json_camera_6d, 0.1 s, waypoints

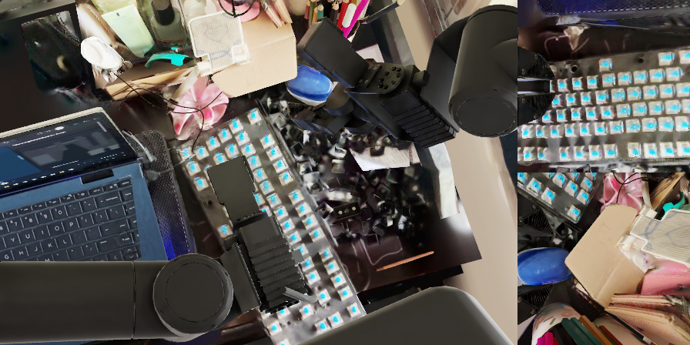R 71 -115 1069, -43 -14 89, 57 -81 14, 56. L 7 133 1031, 0 17 99, 93 -37 7, 17. Camera 1065, 0 -18 -98
{"right": {"position": [0.071, -0.115, 1.069], "rotation": [-0.702, -0.568, -0.430, 0.568, -0.810, 0.143], "gripper": 0.056}, "left": {"position": [0.007, 0.133, 1.031], "rotation": [-0.375, -0.914, 0.157, 0.927, -0.369, 0.067], "gripper": 0.017}}

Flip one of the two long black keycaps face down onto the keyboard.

{"right": {"position": [0.071, -0.115, 1.069], "rotation": [-0.702, -0.568, -0.429, 0.568, -0.810, 0.145], "gripper": 0.002}, "left": {"position": [0.007, 0.133, 1.031], "rotation": [-0.373, -0.915, 0.155, 0.928, -0.367, 0.070], "gripper": 0.034}}
